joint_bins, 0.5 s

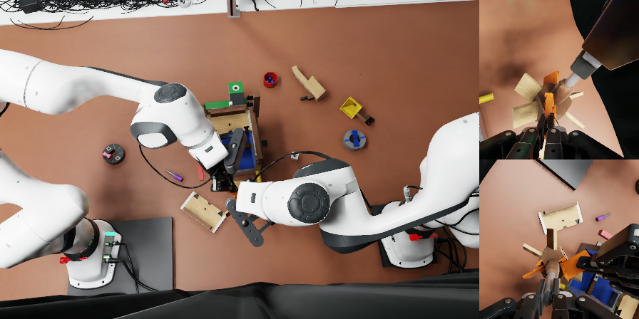R joints 103 -15 -12 -136 -25 133 -17, 36 -9 305, 24 24 -94, 78 52 33, 13. L joints -146 -53 74 -142 34 135 9, 88 43 266, -39 -33 -86, -91 30 29, 6. Camera -165 28 1171, 35 -1 -94, -6 -100 -1

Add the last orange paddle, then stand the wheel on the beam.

128 128 128 128 128 128 128 1 129 128 129 127 129 129 128 0
